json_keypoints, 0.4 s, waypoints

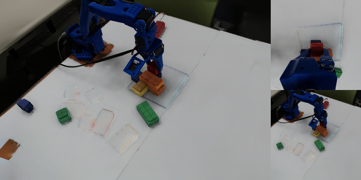R 241 27 51, 5 2 -100, 100 -5 5, 30. Camera 515 -321 536, -44 41 -80, 78 62 -11
{"arm": {"points": [234.3, 25.0, 170.6, 215.6, 28.7, 49.5, 265.7, 26.2, 52.1]}}

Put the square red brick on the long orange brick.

{"arm": {"points": [235.5, 23.3, 158.3, 229.5, 26.0, 38.1, 249.4, 24.9, 38.7]}}
